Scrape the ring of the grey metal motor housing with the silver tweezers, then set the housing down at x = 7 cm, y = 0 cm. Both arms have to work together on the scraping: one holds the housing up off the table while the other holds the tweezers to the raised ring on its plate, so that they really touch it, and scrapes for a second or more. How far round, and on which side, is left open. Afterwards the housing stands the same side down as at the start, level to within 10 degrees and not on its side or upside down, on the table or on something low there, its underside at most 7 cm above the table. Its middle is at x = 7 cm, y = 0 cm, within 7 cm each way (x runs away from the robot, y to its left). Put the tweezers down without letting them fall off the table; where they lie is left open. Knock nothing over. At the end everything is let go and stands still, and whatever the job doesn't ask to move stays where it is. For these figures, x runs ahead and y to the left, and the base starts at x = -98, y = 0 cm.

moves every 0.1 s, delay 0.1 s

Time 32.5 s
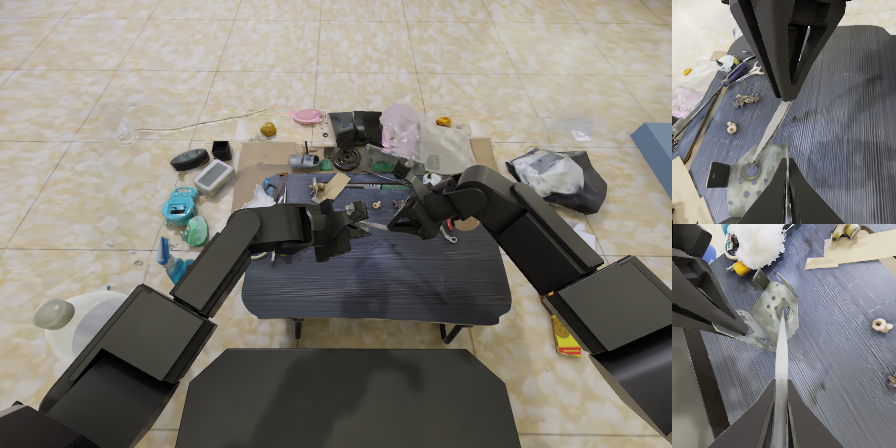C560 R527630323438578506548532582008e601590256 L513631320575560528519521404002e426600251

R498501504
R500501505
R503501506
R504500507
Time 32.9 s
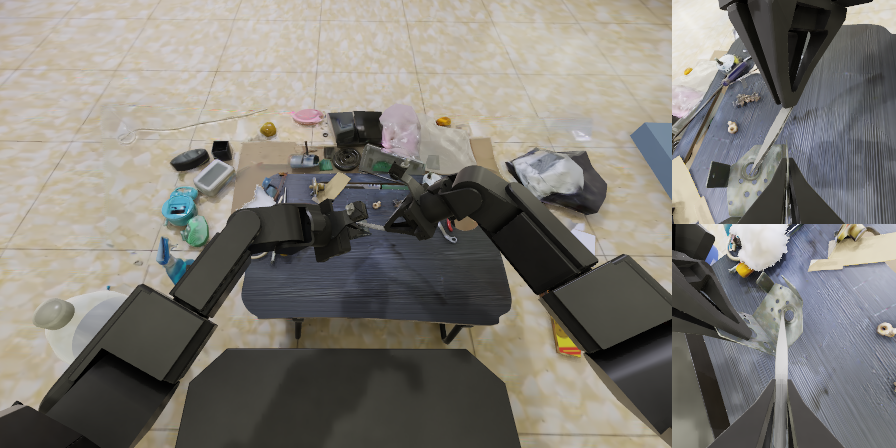C560 R525631323438578506547532582008e600590257 L513631320575560528519521404002e426600251

R506500507
R507501506
R509501504
R509501503
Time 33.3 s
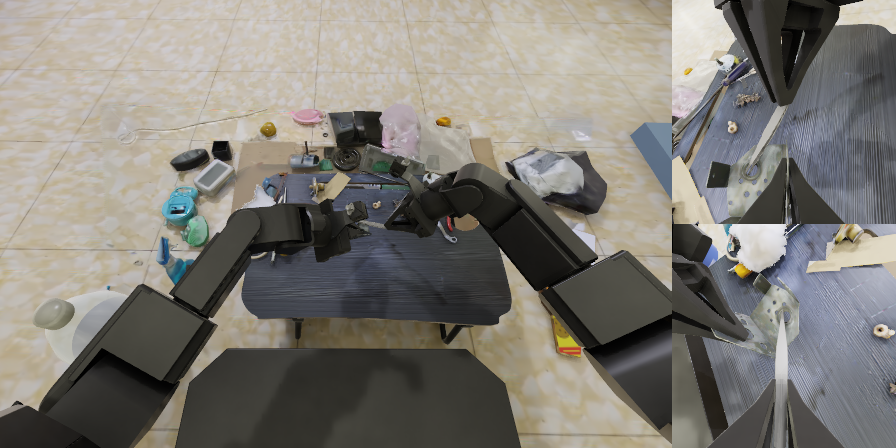C560 R526630324437578505547532582008e600589258 L513631320575560528519521404002e426600251

R511502502
R513502501
R513502500
R511502499
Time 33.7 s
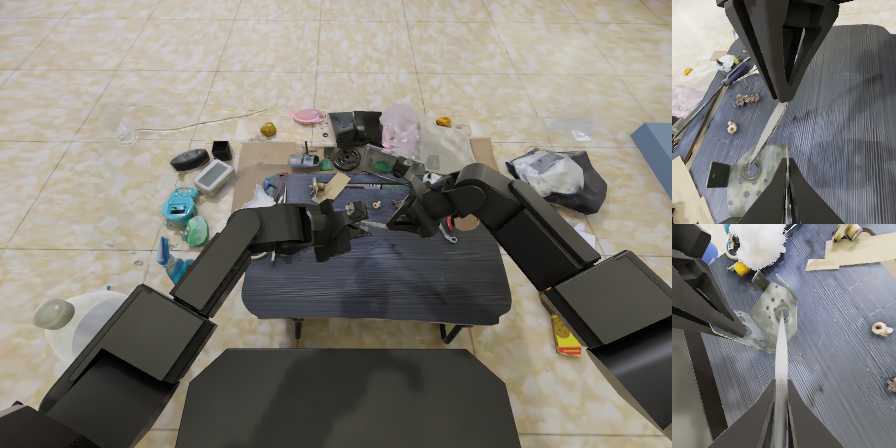C560 R527631324438578505547532583008e601589258 L513631320575560528519521404002e426600251

R508502497
R507502495
R506502495
R505502496
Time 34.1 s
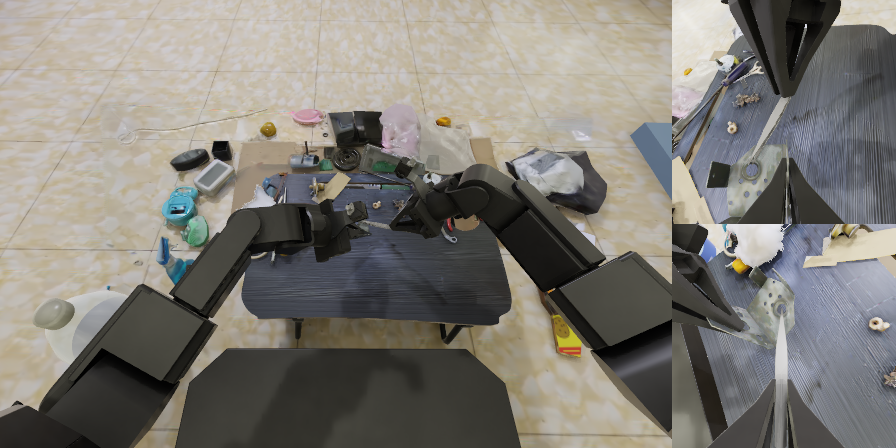C560 R528631324438578506547532582008e602589257 L513631320575560528519521404002e426600251

R505502498
R504501498
R503501498
R502501499
